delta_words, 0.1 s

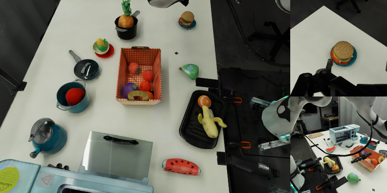R 173 552 794, 60 70 38, 57 -5 -82, 89. Camera 748, 1 89 46, 100 -2 0

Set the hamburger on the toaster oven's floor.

R right 16 down 80 away 9 tipaway 7 ccw 9 tipright 6 open 1
